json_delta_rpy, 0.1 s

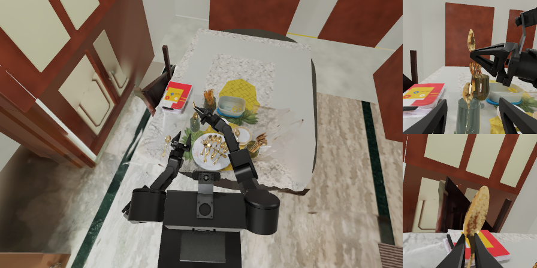R 603 60 241, 58 81 13, 74 -59 32, 9. L 454 115 196, 94 -26 23, -28 -96 8, 56. Camera -132 13 1248, 49 1 -87, 4 -100 1

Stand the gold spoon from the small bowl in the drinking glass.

{"right": {"position": {"x": -2.4, "y": -1.1, "z": -12.8}, "grip": 0.00}}
